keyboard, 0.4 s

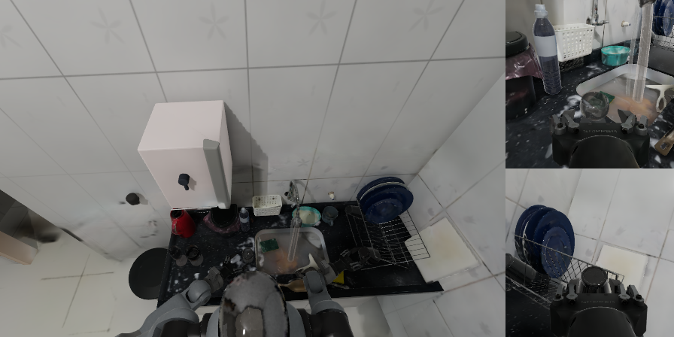R 523 1144 404, 91 -12 41, 36 -29 -89, 55. L -83 1245 415, 60 45 66, 75 -5 -66, 80. Camera 1326, -2 77 64, 100 2 0

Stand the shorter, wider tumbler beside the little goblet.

R> a68 r10 s2 i3 q5 j8 x41 L> d21 r41 s3 k5 q8 l21 z16
